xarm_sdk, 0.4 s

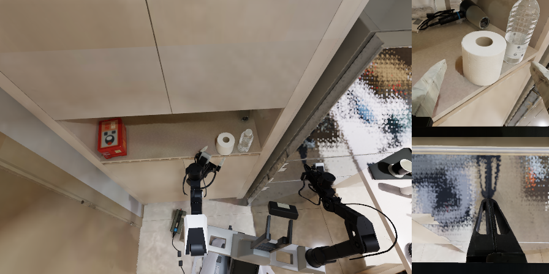R 410 -210 265, 89 25 -38, 27 -96 0, 0. L 318 291 406, 92 -37 -14, -37 -93 0, 100. Camera -123 249 1311, 50 10 -86, 19 -98 0
right.set_servo_cartesian([409.7, -209.7, 264.8, 179.4, -67.5, 16.4])
right.set_gripper_position(0)
left.set_servo_cartesian([317.6, 290.5, 405.6, 179.1, -82.2, -20.9])
left.set_gripper_position(845)

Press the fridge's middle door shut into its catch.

right.set_servo_cartesian([389.9, -214.0, 284.6, 179.5, -67.6, 16.4])
right.set_gripper_position(139)
left.set_servo_cartesian([317.5, 290.5, 405.4, 179.0, -82.2, -20.8])
left.set_gripper_position(848)
